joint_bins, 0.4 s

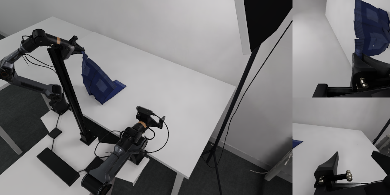R joints 0 1 1 2 20 -6, 179 -289 144, 94 2 -33, 5 -99 11, 100. L joints -39 43 -67 12 67 90, 188 207 355, 72 -33 -60, -43 47 -77, 12. Camera -423 -622 1002, 58 37 -73, 55 -83 1

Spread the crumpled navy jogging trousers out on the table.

128 128 128 128 128 128 255 144 121 139 113 128 142 0
